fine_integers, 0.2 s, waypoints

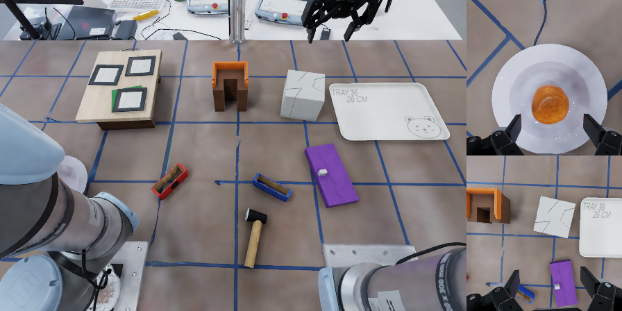R 528 -211 358, 11 2 -99, 8 -100 -1, 82. L 279 571 101, 0 0 -100, 71 -70 0, 82. Camera 4 -2 725, 49 2 -87, 2 -100 -1
52806,-21084,35786,-31156,-1304,-1667,8160,27903,57148,10107,28961,12082,-4,8160

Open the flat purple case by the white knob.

52806,-21083,35789,-31156,-1304,-1668,8160,27897,57225,10429,28961,12086,3,8160
